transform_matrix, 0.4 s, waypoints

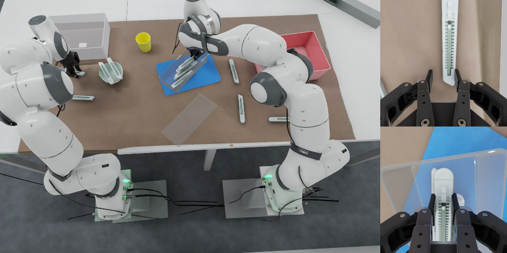R 628 -12 45, -2 0 -100, -76 -65 2, 22. L 568 603 22, -3 1 -100, 98 -18 -3, 41. Camera -156 20 1026, 37 0 -93, -4 -100 -2
right matrix: 0.647 -0.762 -0.020 0.628 -0.762 -0.647 -0.003 -0.012 -0.011 0.017 -1.000 0.045; gripper: 0.022
left matrix: 0.177 0.984 -0.027 0.568 0.984 -0.177 0.009 0.603 0.004 -0.028 -1.000 0.022; gripper: 0.041

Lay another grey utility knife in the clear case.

right matrix: 0.629 -0.778 -0.011 0.635 -0.778 -0.629 -0.004 -0.010 -0.004 0.011 -1.000 0.047; gripper: 0.000
left matrix: 0.168 0.986 -0.003 0.577 0.986 -0.168 0.003 0.603 0.003 -0.004 -1.000 0.017
